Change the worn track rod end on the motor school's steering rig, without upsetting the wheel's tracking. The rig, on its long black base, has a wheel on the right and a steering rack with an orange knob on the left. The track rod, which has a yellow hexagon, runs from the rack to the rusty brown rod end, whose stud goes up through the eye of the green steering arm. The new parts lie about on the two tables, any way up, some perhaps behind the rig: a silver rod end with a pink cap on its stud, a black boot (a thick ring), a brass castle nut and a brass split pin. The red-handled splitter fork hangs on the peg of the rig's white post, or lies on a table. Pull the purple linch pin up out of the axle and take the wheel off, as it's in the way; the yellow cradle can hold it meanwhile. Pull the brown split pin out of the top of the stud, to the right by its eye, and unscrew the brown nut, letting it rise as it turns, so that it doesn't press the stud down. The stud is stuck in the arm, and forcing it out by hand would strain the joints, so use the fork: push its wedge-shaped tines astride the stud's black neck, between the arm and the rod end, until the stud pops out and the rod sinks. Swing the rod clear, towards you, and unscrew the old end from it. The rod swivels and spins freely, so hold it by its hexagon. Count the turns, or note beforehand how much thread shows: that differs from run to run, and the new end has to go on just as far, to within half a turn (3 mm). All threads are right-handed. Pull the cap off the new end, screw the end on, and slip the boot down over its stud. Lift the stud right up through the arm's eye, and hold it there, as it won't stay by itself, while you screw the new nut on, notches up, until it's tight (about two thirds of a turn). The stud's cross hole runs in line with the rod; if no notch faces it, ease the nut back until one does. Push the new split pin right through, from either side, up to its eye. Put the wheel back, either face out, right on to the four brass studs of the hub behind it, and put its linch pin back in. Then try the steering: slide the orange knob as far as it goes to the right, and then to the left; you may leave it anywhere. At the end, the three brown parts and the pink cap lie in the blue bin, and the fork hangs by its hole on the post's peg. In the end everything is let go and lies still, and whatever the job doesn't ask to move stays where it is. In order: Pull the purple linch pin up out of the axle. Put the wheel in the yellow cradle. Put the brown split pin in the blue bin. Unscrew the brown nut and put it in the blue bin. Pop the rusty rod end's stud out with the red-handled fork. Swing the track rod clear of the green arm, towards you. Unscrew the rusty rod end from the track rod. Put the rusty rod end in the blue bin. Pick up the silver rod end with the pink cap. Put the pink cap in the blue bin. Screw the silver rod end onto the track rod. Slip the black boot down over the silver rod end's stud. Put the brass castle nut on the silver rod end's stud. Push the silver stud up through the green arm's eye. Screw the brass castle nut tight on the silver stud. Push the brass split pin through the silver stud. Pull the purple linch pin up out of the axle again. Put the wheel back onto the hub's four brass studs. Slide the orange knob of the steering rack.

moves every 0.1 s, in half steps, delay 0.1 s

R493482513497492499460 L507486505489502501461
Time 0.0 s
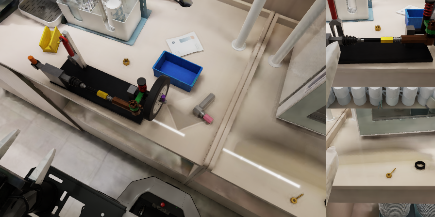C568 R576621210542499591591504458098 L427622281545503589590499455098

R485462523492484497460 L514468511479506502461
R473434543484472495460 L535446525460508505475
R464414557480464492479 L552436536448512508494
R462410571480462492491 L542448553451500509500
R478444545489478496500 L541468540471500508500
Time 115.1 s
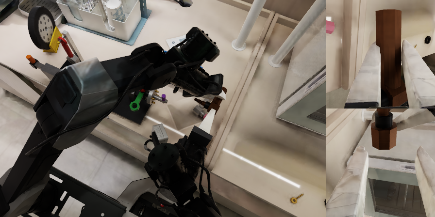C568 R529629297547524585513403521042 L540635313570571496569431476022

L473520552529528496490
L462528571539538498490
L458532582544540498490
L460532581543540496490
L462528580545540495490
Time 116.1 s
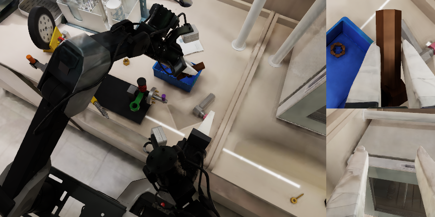C568 R529629297547524585513403521042 L523647346574567499515482403022

L471542557533526494490
L479556538521514496490
L489570514509506500490
L498576496
L501560493498502501514
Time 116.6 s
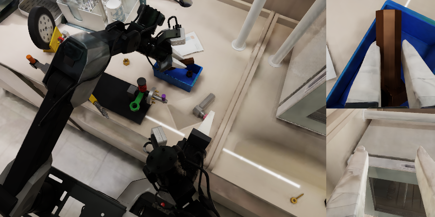C568 R529629297548524585513403521042 L519658355577564503503500400022

L501542493498502501513
L503514496498502501511
L502500499
L500464500
L498434501
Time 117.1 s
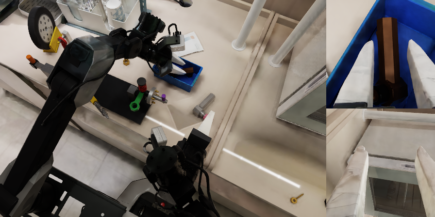C568 R529629297548524585512403521042 L519660355576565501502499400033

L498432501
L501434502
L500470500
L499494498
L498508496
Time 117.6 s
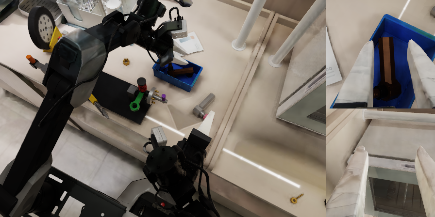C568 R529629297548524585512403521042 L519647355577564502502501400033

L498510496
L499508498
L499508498
L499506498
L499504498
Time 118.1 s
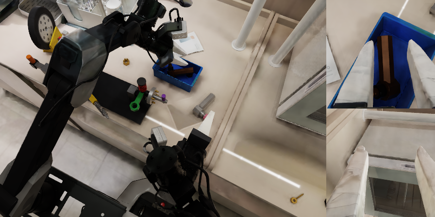C568 R529629297548524585512403521042 L519648355576565501501500400033

hold
hold
R503500496503500510500 L510506484497488504540
R504502491506498521500 L519510468496478509540
R504502482508494538500 L535514437493464517533
R505500475511492553500 L550510421492456520513
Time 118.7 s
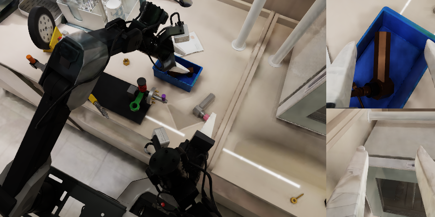C568 R530630295543528586527405518042 L521651351571570512520497402075

R508498471512492559500 L554510412491454522500
R510498470512492559500 L553512415491452522500
R510502470509492558500 L552516417491452522500
R511502470507494557500 L554518416491454522500
R511502470505494558500 L548512435494464519500
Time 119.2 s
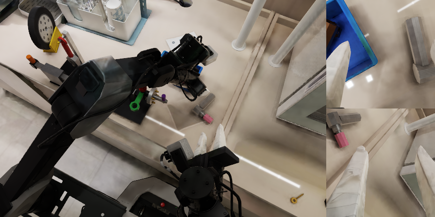C568 R531631288519537591571430514042 L532655333544584532562497422079

R509500469505494558500 L537512450496474513500
R509500469503494559500 L521504476498486505500
R509500469501494560500 L509500495
R511500468499494559500 L502498504
R509500469499494559500 L499496503
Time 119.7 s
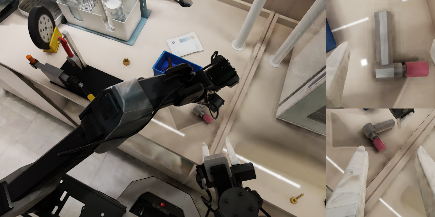C568 R532632281493540592596476518042 L537656325536587534569500428079

R508498476499496546500 L499498503
R508500480498496530500
R502498490501496515500
R501496497
hold
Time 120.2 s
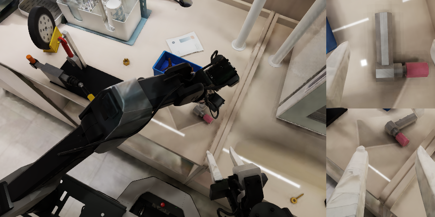C568 R534632277481537591598500520042 L537656326536587535570500429079

hold
hold
L498516501500498500463
L497534499500498500463
L495554498498498501475
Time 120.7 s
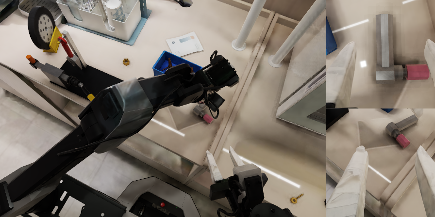C568 R533631277481537591598500520042 L537659326536586536571500429047

L496564497496496502494
L501554502
L505546504
L507528505
L505518506
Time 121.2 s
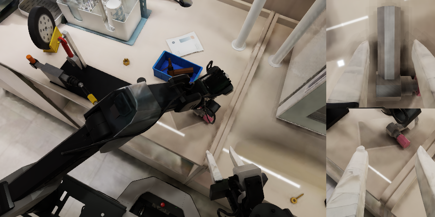C568 R533631277481537591598500521042 L537670326534587535572499431042

L505508504502502499460
L502502504502502499460
L502500499500500500472
L500500500500500500479
L500500500500502500479
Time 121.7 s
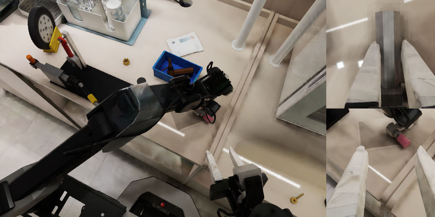C568 R533631277481537591598500521042 L538671327535587535572499431022

L500502500500502500479
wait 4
R496498506500510509506 L500486500
R493496513501520515506 L500472500
R486496521504532525500 L500452496496496497490
R480490526506540535500 L504430494494494492490
R475490526508542538500 L506420481484484477490
R473490527507542537500 L503424471474476466490
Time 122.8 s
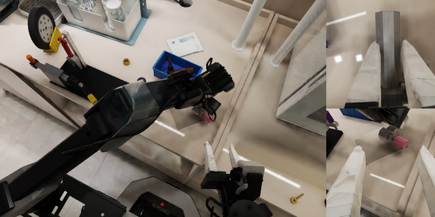C568 R533630282502531595596526490048 L537662325537588531576491435022

R473492527506542538500 L494432462468472464490
R474490529506544538500 L491436460467470465490
R479488524506534529500 L493436459466470464490
R480490519504524521500 L494434458466470464490
R491494509503514510500 L493434456466470464490
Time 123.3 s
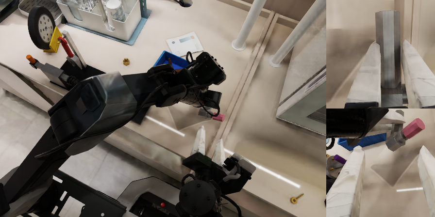C568 R529628287524531592576553462048 L536649316557580518580451467022

R494498505 L494436454466470464490
L494436454465472462490
L494436454465472462490
L497448463474478471490
L498460470483486480490
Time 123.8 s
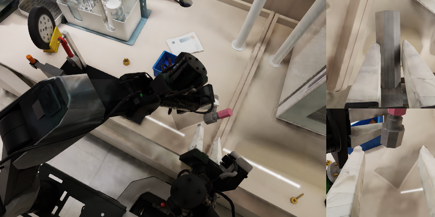C568 R529628288526530592575554461048 L534636307574566514565425506022

L502478481492494488490
L504486489
L505492493
L504492495
L504492495
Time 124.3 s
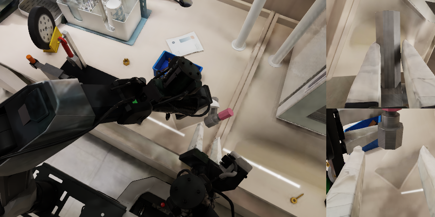C568 R529628288526530592575554461048 L534634305576563514562422511022

L504492495
L504492495
L503492496
L502494499
L502496499
hold
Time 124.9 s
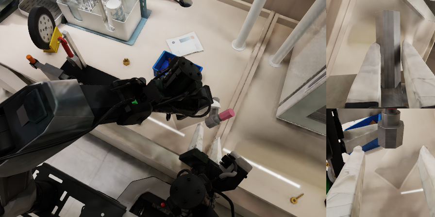C568 R529628288526530592575554461048 L534633305577562513561422511022

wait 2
R504500507498500501495
R508504516496500502495
R513506529
R519510537496502502500
R516512537
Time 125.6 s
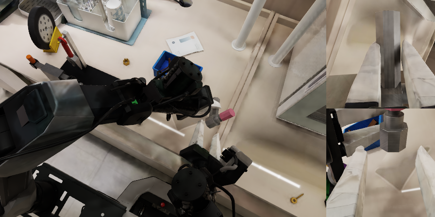C568 R530629292525532591574554460043 L535633304577562513561422511022

R512510532
R507508523
R505504518
R503500510500498500460
R503498505500498500460
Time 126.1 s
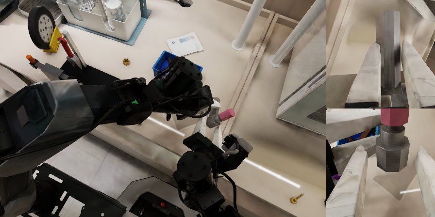C568 R531631297525533591574553460029 L535633304577562513561422511022

R501498502500500500471
R501496502501500502473
R501496502501500502473
R501496502500500500473
hold
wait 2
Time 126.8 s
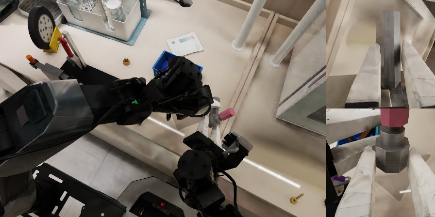C568 R531631297525534591574553459028 L535633305577562514561422511022

hold
L500502500500500500514
L500502500500500500514
L499502498500500500513
L496506502
L497504504
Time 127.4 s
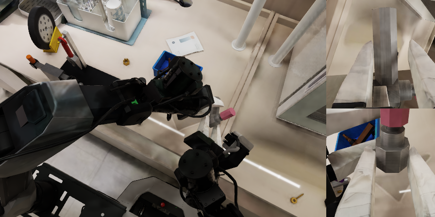C568 R532631297525534591574553459028 L535632304578561514560421510035

L499504503
L499504503
L496500502
L494498505
L473482500
L454468494
L453460495
L462466495
R502500504497498490490 L472474512499510507506
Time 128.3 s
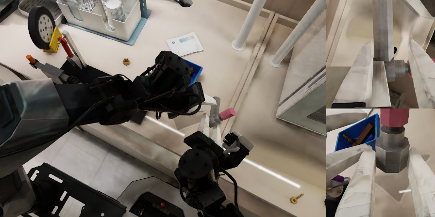C568 R532631297525534591574553459028 L528625303578561514560421510035

R503502505492496479490 L477476530497520515506
R505506509483492462490 L480462557494526519500
R506510512476488447490 L478454567493532522500
R505510515473486442490 L487468549496518513500
R508510516473486442490 L494484528498508505500
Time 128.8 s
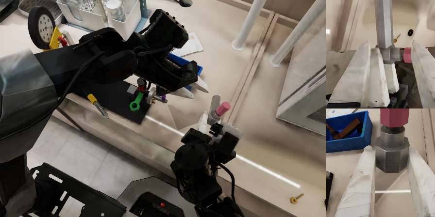C568 R532632299530537588591517462028 L522619311569572495572431499040

R508508516472486445490 L499494512
R508508516472486445490
R506506517470486446490
R505508515470484446490
R506506517467484445490
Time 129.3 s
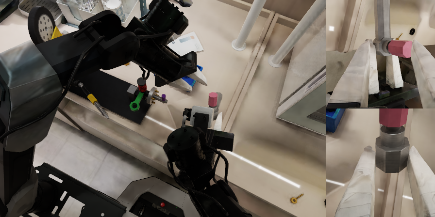C568 R533633303538542582590461478028 L522618313569573495573431499040

R508506516468484447490
R506506512475486459490
R505504509480490470490
R505504504489496483490
R502502504497500495490
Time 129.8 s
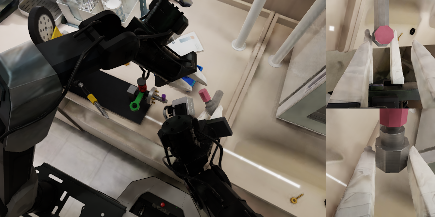C568 R534634306544544578573432497028 L522618313569573495573431499040

R503504501
hold
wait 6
L508514494501500502495
L516528487501502502495
L522538486
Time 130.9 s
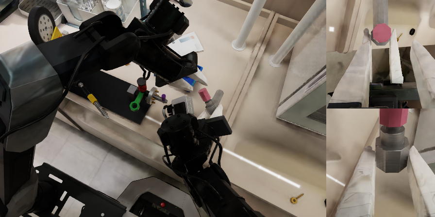C568 R535635306544544578573432497028 L523619312569572495572431497036

L524540490
L521530496
L516522496
L508512498500498500463
L504506498500498500463
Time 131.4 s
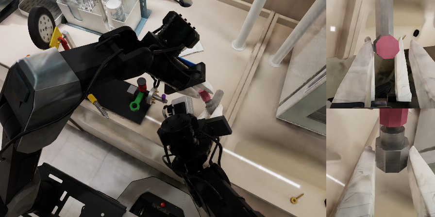C568 R535635306544544578573432497028 L527626311568573494573431497022

L499504498499498503477
L499502498499500503481
L499502498500500500481
L501500497500500500481
hold
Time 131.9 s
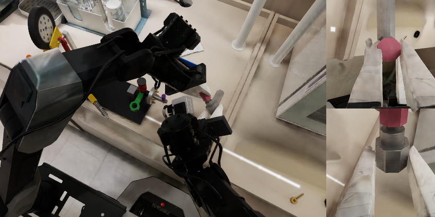C568 R535635306544544578573431497028 L527626311568573494573432497019

hold
hold
hold
L495494507
L489488514
L483478524
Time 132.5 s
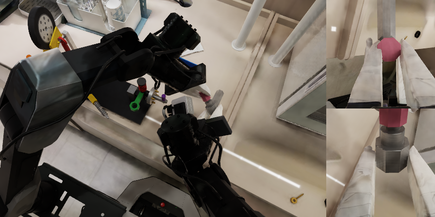C568 R534635306544544578573432497028 L527626311567574494574432497019

L476472532
R505502497 L474470538
R509506495 L473470543504494498490
R513510495495504496490 L475486548507494501490
R515514495495504496490 L478500554512496501490
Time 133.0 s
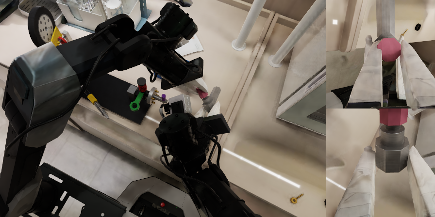C568 R532632307541542581575433497028 L525623312566574489574433495019

R513514491494504496490 L475536584528504506490
R512514489494502496490 L470572614539508511490
R469498480501482506490 L467596629544508516490
R427474467510462515490 L459610649548504520490
R398460458516450523490 L450620658550502524479
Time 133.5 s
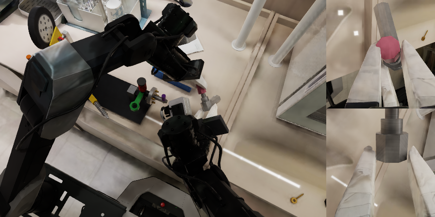C568 R527636306529546584578438507028 L525633322564577494570439464023

R383462454521444528490 L447622661553502525477
R370484461521440532490 L463608600527504513477
R375516461517440529490 L490588539515508508477
R378542459514442527490 L499574512508506503490
R382552461514444527490 L500576504
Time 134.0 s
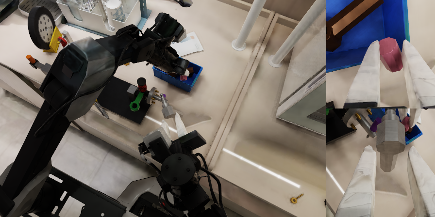C568 R499634296477532592581454537027 L518657346555582515575460448023

R387560463514446527490 L497562499499500503514
R392568463513448525490 L493552495497500504510
R412560468510458520490 L497516499501500502508
R426550475508466516490 L499496503
R457520486507482510490 L497460504
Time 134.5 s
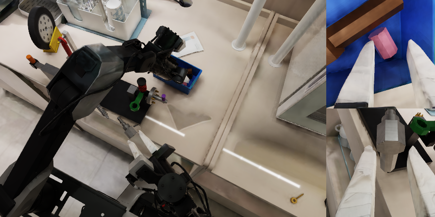C568 R478650289440519578569464562027 L518666345554583515576461448032

R477498494505492506490 L496428506
R487484496505496504490 L499418512
R487482497505496504490 L502426513
R487484496505496504490 L499462507
R487484496505496504490 L498486505
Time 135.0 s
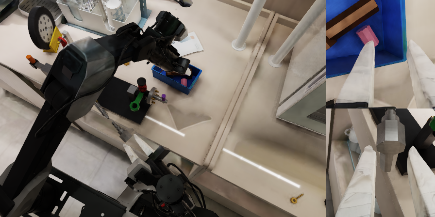C568 R476651289438517577569464563027 L519651345554583515575461447032

R489488496 L498498505
R495494498 L498500505
R497496499 L498500505
L497500504
L497500504
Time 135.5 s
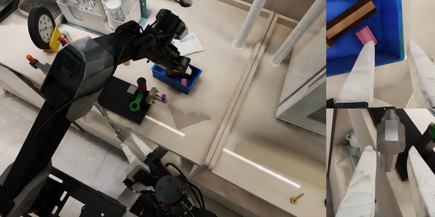C568 R475649289437515576568464564027 L518651345554583515575461447032

L497500504
hold
hold
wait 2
L489486492502508504507
L478470484506518508507
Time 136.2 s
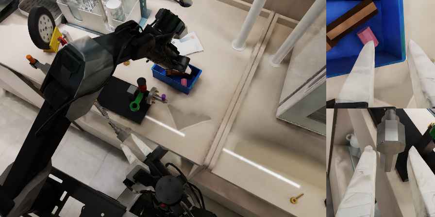C568 R475649289437515576568464564027 L517652345553584514575462445034

L459442472512532514505
L448416464517544516500
L441410458517548516500
L438416457517550516500
L436430454515552517500
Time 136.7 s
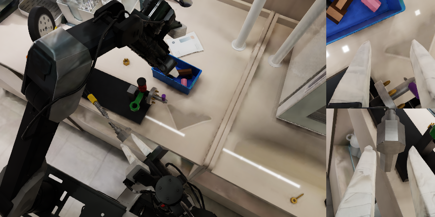C568 R475649289437515576568464564027 L504637336543590506551481416039

L436438454514554515500
L434450453513554512500
L434458453510554511500
L430470450508556512500
L433478451507556510500
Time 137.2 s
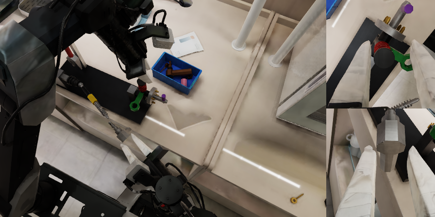C568 R475649289437515576568464564027 L488625325534594498503497400039

L432492449504556507500
L432498449503556505500
L429508449500556504500
L430516446498556501500
L430528446497556499500
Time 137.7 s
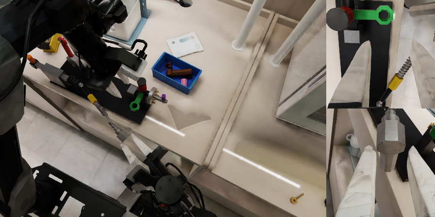C568 R475649289437515576568464564027 L472626313525596485452499413039

L431536448498556496500
L442534457496544497500
L456528466496532497500
L478514482499516498500
L491504491
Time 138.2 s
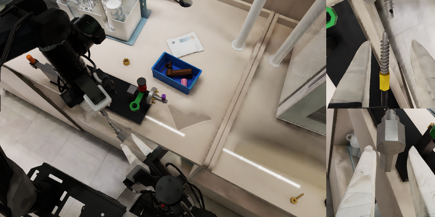C568 R475649289437515576568464564027 L460633304521595475424500435039

hold
hold
hold
hold
L503508496503500492511
L507516492505500484510
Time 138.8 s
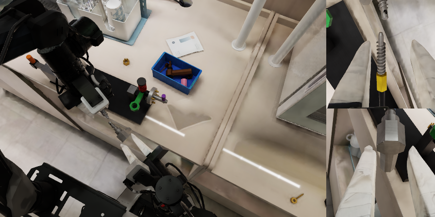C568 R475649289437515576568464564027 L460633304523595477424503435043

L511530481508500471506
L514538475511502461500
L512544471511502463500
L513546473509500469500
L516544478506500481500
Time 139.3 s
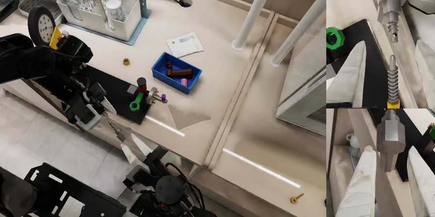C568 R475649289437515576568464564027 L465642300550585485428531438049

L518544482503500492500
L522540486
L523538488
L517530489
L513524491
